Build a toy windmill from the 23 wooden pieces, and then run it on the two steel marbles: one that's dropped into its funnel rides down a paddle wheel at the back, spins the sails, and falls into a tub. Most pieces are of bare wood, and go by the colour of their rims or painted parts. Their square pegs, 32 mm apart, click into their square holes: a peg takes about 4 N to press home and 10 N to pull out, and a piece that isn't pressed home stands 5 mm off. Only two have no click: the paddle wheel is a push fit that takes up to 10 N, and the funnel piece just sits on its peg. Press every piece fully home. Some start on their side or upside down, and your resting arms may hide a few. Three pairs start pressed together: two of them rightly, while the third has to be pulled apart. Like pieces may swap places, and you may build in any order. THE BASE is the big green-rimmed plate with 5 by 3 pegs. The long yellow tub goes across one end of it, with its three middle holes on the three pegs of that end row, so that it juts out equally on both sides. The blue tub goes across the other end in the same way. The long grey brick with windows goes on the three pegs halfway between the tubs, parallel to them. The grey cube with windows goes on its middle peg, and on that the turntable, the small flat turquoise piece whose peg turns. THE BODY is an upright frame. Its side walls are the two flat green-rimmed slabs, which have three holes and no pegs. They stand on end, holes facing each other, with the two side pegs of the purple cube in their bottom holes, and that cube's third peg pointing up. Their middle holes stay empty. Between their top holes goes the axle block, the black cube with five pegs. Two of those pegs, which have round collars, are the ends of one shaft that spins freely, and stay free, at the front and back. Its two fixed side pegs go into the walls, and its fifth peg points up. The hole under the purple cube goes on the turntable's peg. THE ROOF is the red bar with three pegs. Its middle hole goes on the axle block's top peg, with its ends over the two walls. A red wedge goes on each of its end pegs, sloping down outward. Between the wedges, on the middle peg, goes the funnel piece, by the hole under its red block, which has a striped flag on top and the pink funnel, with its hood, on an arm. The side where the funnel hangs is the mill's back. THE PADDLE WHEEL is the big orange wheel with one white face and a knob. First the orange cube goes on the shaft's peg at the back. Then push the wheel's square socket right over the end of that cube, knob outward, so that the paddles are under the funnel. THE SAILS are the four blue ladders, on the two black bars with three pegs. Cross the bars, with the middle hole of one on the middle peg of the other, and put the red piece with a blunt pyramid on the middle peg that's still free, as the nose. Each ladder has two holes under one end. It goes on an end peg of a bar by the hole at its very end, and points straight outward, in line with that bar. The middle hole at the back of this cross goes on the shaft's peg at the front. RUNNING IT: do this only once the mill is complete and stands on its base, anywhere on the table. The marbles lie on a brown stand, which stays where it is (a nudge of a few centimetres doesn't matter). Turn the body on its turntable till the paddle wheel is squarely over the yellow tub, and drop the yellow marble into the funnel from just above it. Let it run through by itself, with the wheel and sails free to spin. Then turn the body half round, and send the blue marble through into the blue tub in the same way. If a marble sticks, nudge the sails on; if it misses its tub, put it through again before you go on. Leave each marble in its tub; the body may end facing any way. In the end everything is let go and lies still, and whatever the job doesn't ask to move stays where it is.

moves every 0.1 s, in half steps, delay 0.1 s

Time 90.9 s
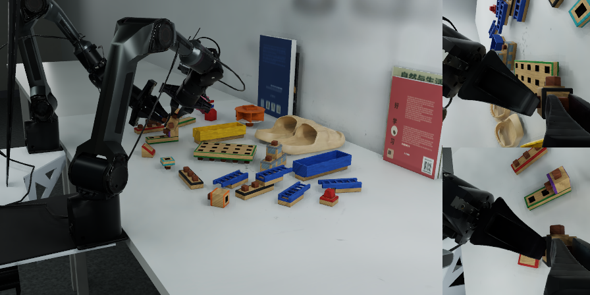C518 R469588586459567562589545510012 L462589582582544464459590517013

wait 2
L502500501500498500514
L500500500500498500512
L500500500500500500509
hold
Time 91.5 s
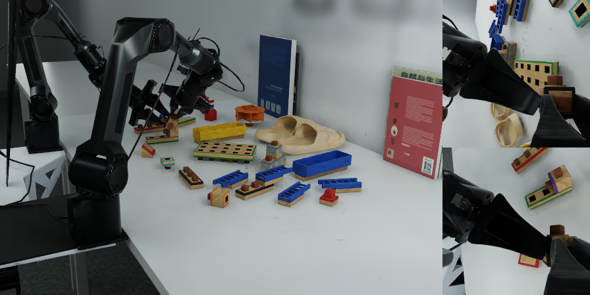C518 R468588586459567561589545510012 L462589582582544464459590517023

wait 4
L488494505
L479488510
L463480520497498501500
L454478526
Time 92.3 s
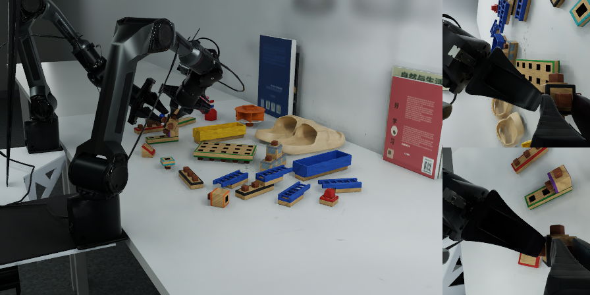C518 R468588586459567562589545510012 L460587583583544465459590517023

L468482538491484505500
L485488544485474508500
L501494552479464510500
L507500557477458511500
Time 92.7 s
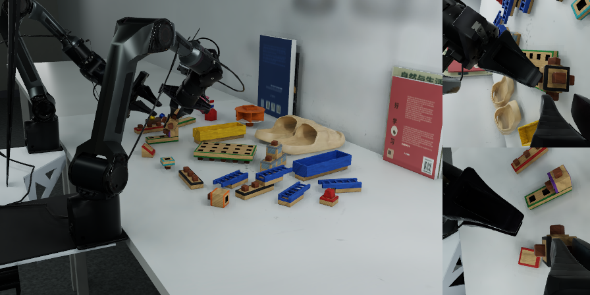C518 R468588586459567562589545510012 L457584588585543469457590508023

L509506558477454511524
L511506559475454510524
L510508561474454512513
L509508558474454512500
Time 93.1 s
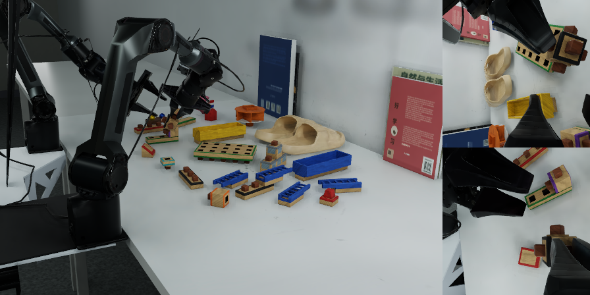C518 R468588586459567562589545510012 L459584598588546486453587484047

L508508560474454512500
L512506562474454512500
L513504560473456509500
L515506561473456509500
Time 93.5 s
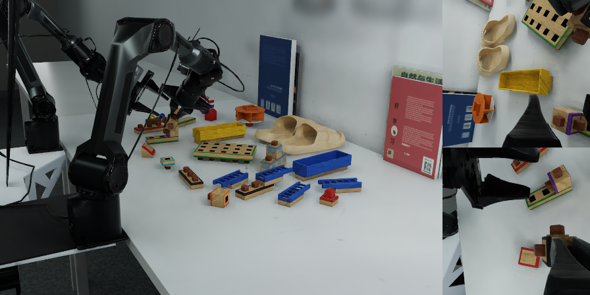C518 R468588586459567562589545510012 L460585607587550501454580461047

L513510560472456511500
L512510562474456512500
L512510562474456512500
L512512562474456512500
